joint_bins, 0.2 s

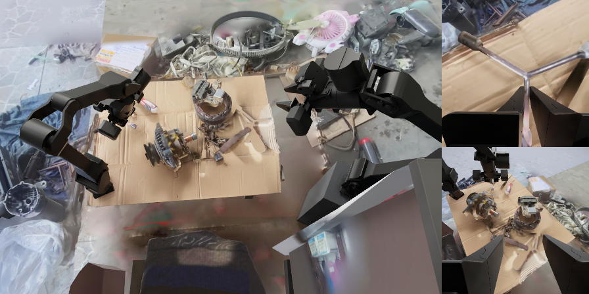R joints 1 62 83 -59 2 1, 131 -136 333, 36 69 -62, 89 -46 0, 43. L joints 38 87 48 -54 -21 -93, 224 360 40, 11 35 -93, 92 -39 -4, 4. Camera -282 12 990, 39 1 -92, 1 -100 -1

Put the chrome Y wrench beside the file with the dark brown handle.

128 128 128 128 128 128 124 130 129 123 130 127 123 0
